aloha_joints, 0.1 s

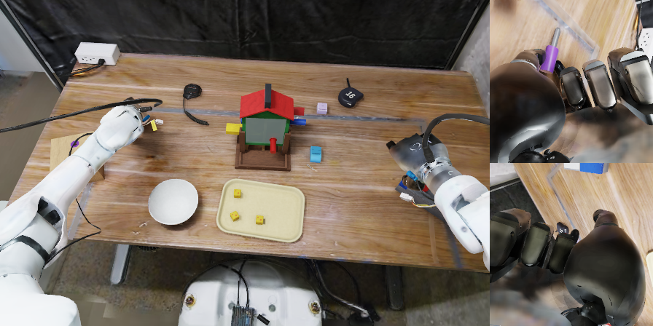R joints -106 -68 40 -148 -55 -12 42, 438 -325 239, 28 -22 -93, -96 -15 -26, 35, tips 3 -135 244, 3 -179 244, 13 -139 144, 30 -147 140, 45 -146 122. L joints 15 44 54 -68 75 -3 -36, 674 425 13, 2 62 -79, 100 -2 0, 14, tips -36 147 235, -38 171 236, -17 145 149, 0 151 138, 18 158 128. Camera 38 19 900, 52 2 -86, 4 -100 0
[0.269, 0.775, 0.940, -1.192, 1.317, -0.055, -0.628, 0.15, -0.036, 0.147, 0.235, -0.038, 0.171, 0.236, -0.017, 0.145, 0.149, 0.000, 0.151, 0.138, 0.018, 0.158, 0.128, -1.846, -1.194, 0.691, -2.584, -0.958, -0.203, 0.734, 0.37, 0.003, -0.135, 0.244, 0.003, -0.179, 0.244, 0.013, -0.139, 0.144, 0.030, -0.147, 0.140, 0.045, -0.146, 0.122]

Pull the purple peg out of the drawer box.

[0.269, 0.774, 0.942, -1.190, 1.318, -0.053, -0.626, 0.38, -0.037, 0.146, 0.236, -0.038, 0.171, 0.236, -0.017, 0.145, 0.149, 0.000, 0.151, 0.138, 0.018, 0.158, 0.128, -1.846, -1.194, 0.691, -2.584, -0.958, -0.203, 0.734, 0.38, 0.003, -0.135, 0.244, 0.003, -0.179, 0.244, 0.013, -0.139, 0.144, 0.030, -0.147, 0.139, 0.045, -0.146, 0.122]
